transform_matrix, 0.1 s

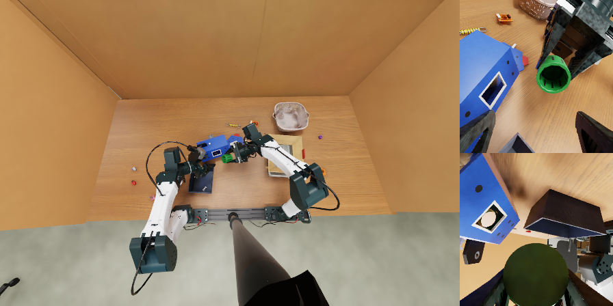R 271 39 140, -16 80 -58, -95 -29 -14, 43. L 249 127 167, 40 -79 -47, -75 -57 32, 69. Camera 19 35 896, 35 -1 -94, -2 -100 0
right matrix: 0.279 -0.947 -0.158 0.271 -0.530 -0.289 0.798 0.039 -0.801 -0.139 -0.582 0.140; gripper: 0.043
left matrix: 0.522 -0.754 0.398 0.249 -0.230 -0.574 -0.786 0.127 0.821 0.319 -0.473 0.167; gripper: 0.069

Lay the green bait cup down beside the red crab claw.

right matrix: 0.284 -0.947 -0.153 0.272 -0.527 -0.287 0.800 0.037 -0.801 -0.146 -0.581 0.143; gripper: 0.000
left matrix: 0.565 -0.735 0.374 0.247 -0.169 -0.546 -0.820 0.107 0.808 0.401 -0.433 0.169; gripper: 0.070
